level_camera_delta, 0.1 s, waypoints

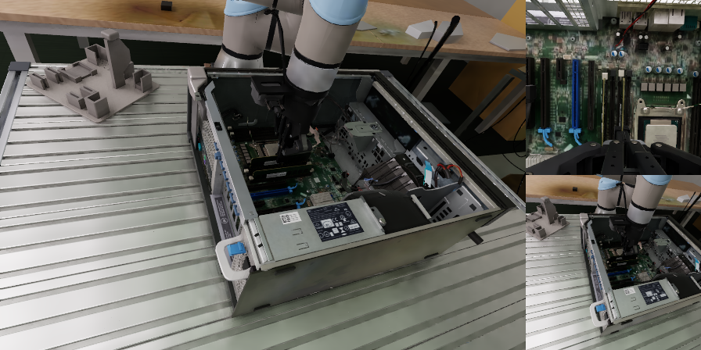R 122 396 422, 2 100 0, -32 0 95, 2. Camera 470, 15 73 67, 98 -20 0

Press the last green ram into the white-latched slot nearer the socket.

R501504499500500500498
